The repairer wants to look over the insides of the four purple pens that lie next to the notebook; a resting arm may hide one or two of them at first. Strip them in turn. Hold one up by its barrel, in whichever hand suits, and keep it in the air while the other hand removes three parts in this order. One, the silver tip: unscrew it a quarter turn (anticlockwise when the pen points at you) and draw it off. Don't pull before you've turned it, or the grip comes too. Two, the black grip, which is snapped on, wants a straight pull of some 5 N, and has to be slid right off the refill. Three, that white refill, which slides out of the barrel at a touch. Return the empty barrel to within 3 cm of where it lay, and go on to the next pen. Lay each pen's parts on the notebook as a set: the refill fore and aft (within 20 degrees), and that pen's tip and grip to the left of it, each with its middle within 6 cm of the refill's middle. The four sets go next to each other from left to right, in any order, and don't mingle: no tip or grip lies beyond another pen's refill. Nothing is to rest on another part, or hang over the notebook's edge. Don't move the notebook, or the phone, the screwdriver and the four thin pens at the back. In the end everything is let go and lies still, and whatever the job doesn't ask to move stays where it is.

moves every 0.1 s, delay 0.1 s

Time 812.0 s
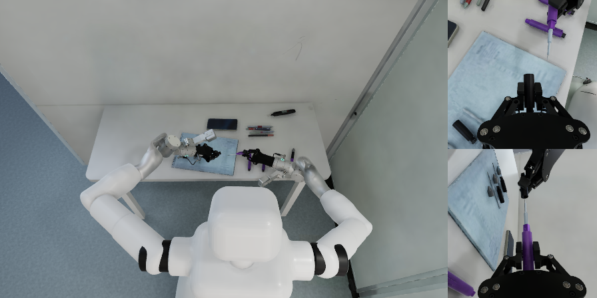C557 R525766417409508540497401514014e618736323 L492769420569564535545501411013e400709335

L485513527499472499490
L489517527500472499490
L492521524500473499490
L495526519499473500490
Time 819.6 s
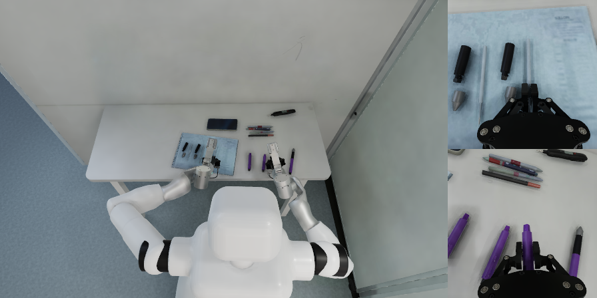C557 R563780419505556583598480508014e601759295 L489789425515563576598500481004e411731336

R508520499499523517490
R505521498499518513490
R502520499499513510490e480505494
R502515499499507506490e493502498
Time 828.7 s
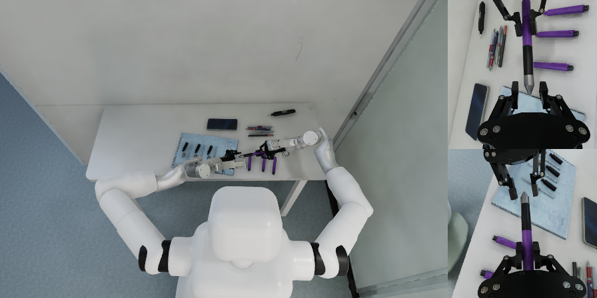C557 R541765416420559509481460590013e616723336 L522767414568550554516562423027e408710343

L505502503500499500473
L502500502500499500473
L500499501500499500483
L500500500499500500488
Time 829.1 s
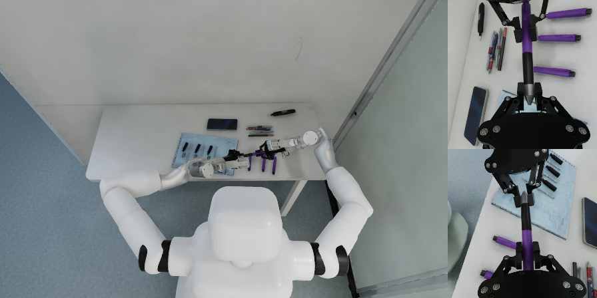C557 R541765416420559509481460590013e616723336 L523767415567550555517562423013e410711345

L500500499500500500487
L500500499500500500487
R500500501504500501490 L500500499496500499490
R500500501509500502490 L500500499491500498490
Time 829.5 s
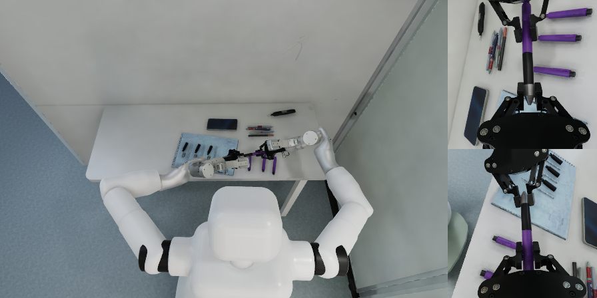C557 R540765416420559510481458589013e618724334 L524767415567551554517560422013e410711345

R500500501518501505490 L500500500483500496490
R501500501525501507490 L501500500477500494490
R502499499528501508490 L502499499475500493490
R502499499528501508490e517505475 L502499500474500493490
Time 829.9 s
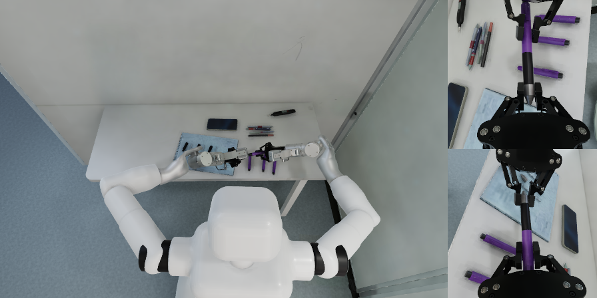C557 R540766417416546528485430570013e622727326 L523768415571560537521533408013e412710347

R501500499528500508490e512505478 L501499500473501493490
R501501499528500508490 L500500500473501493490
R501501499527501508490 L500500500474500494490
R501500498526501508490 L502500501475500494490
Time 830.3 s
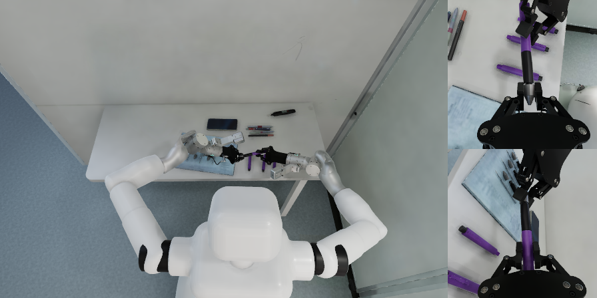C557 R541766416413523543492406534013e625730318 L523768414576564512521493402014e417709350

R500500499519500506490 L502499501481500495490
R499501499511500504490 L501500502488499497490
R499501499505500502490 L498500501494499499490
R499501499 L495500500
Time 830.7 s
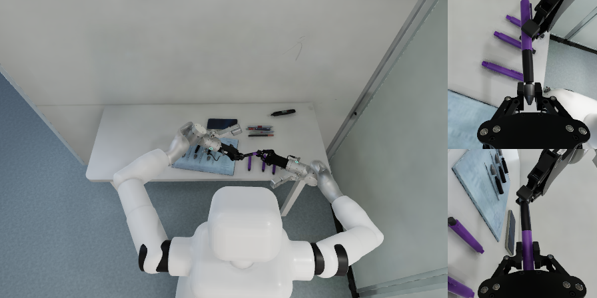C557 R541766416412509547497401515013e624734315 L524768414579561499520472406014e421709353

L485500497
L476500496
R502501501 L466502497502493501490
L466501498504487501490
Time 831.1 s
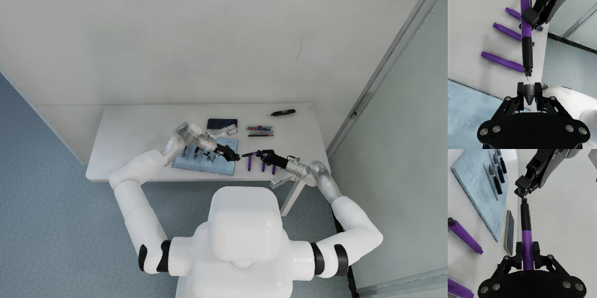C557 R541765417412509547498401515013e624735315 L516768413579562502524473407014e416709349

R499501499 L467503501505480502490
L470505506506475503490
L476510509506474504490
L479515512506474504490
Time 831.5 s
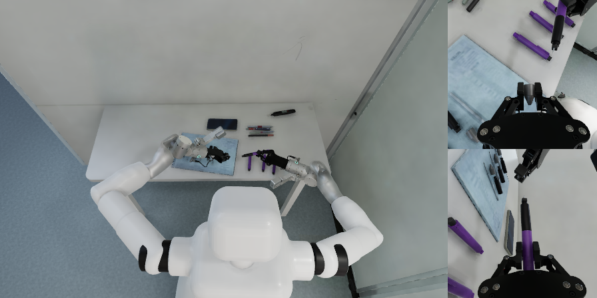C557 R541766416412509547498401515013e624735315 L504771417570563534555483418014e405712339

L485519512505474504490
L489522511505474505490
L495525507504474506490
L501527503503475505490
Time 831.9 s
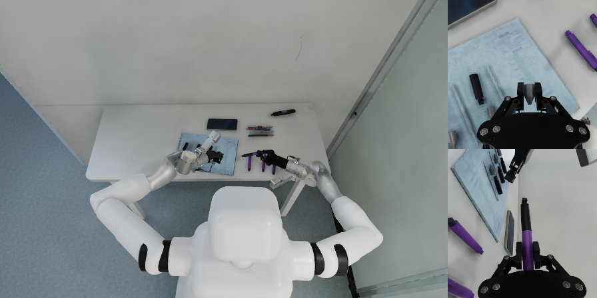C557 R541766416412509547498401515013e624735315 L497779424545564563584495445014e405719336

L504525500502481503490
L505523499501487503490
L502516500501493502490
L503511499
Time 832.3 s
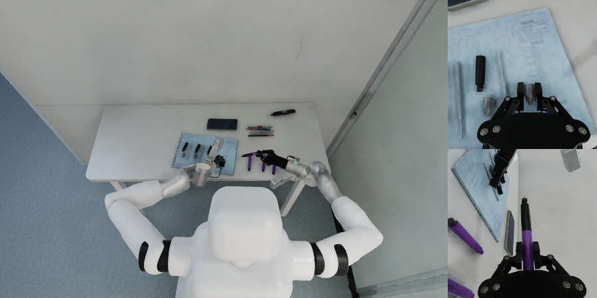C557 R541766416412509547498401515013e624735315 L498788424528564572593500464014e411727338

L499505500
hold
hold
hold
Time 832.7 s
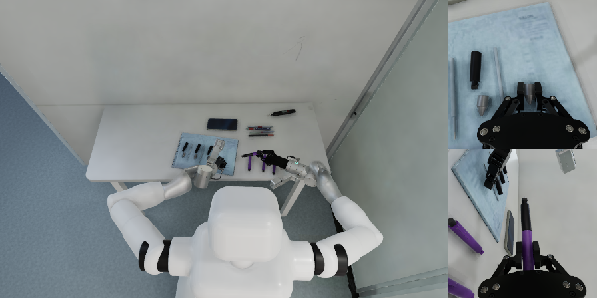C557 R541766416412509547498401515013e624735315 L498789424528564572593500464014e412728338

L500496501500500500514
L500492500500501500510
L501481500500507500509
L501472500500513499500
L502466498502520499500
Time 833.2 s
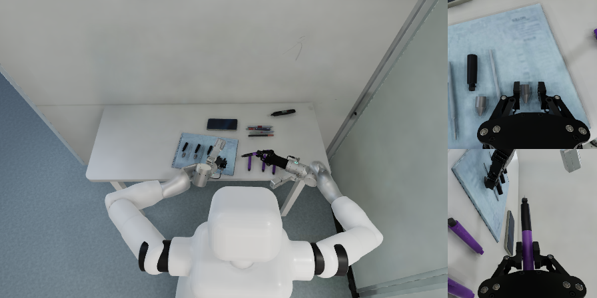C557 R541766416412509547498401515013e624735315 L500784422536565567589499454023e409724338

L504465495502525500500
L507470491501526501500
L510471491502526500500
L514476491502526500505
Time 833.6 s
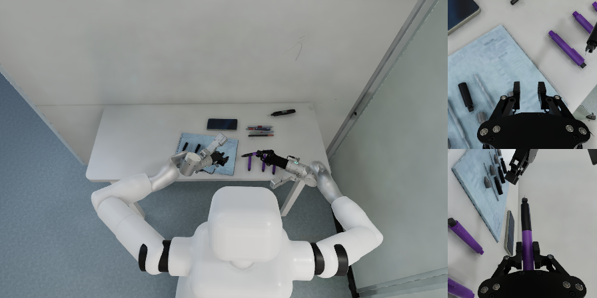C557 R541766416412509547498401515013e624735315 L505772417560563549564498423023e404715338

L516479491501526501505
L522484494501526500500
L527486497502525499500
L521492500501518500500
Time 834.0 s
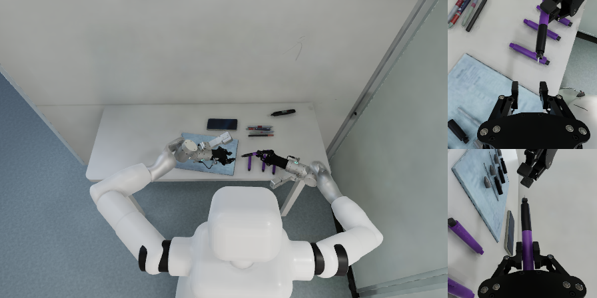C557 R541766416412509547498401515013e624735315 L514766413575562524531499405027e406709342

L515495502501512500500
L507498503501506500500
L502499503
hold
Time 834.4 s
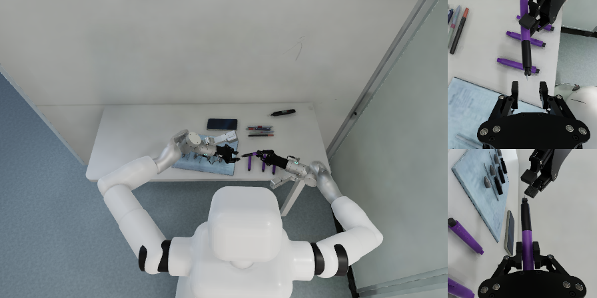C557 R541766416412509547498401515013e624735315 L518765413577562516521500402027e411708346

hold
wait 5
L505501501500499501500
L509502502
L519503504499499501500
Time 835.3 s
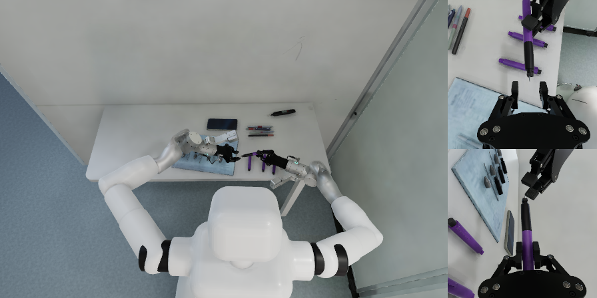C557 R541766416412509547498401515013e624735315 L519765413576562517521500402027e413708348

L525505507499498502500
L527505505
L524504504499499501500
L515503503
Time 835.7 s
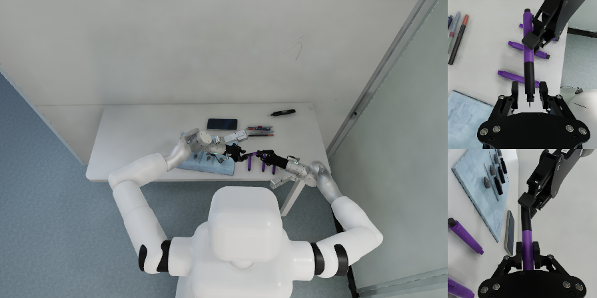C557 R541766416412509547498401515013e624735315 L528767416574564518524500403027e419709351

L510501502
L503501501500500500473
L501501500500500500473
L500501500500500500483
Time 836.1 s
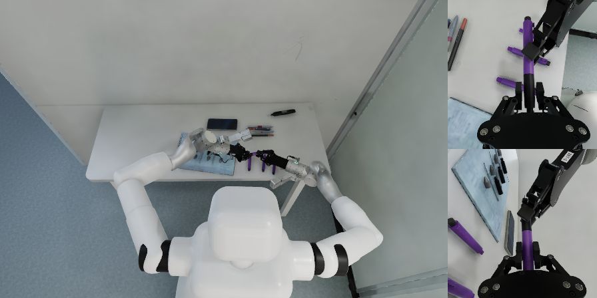C557 R541766416412509547498401515013e624735315 L531767416574565518524500403014e421709353

L500501500500500500487
L497501499500500500487
L494501498500500500487
L483500495
L473501493
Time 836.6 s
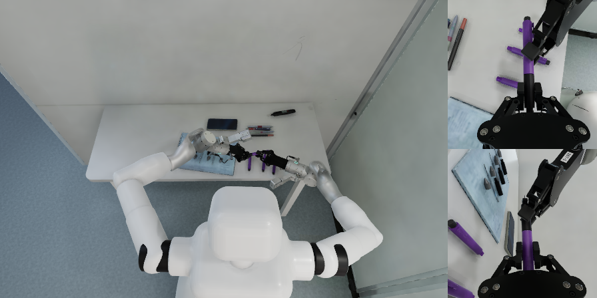C557 R540765416412509546498401515013e624735315 L529767415575564518523500403013e419709351

R502500502 L464501491
L462500490
L469500493
L478500495
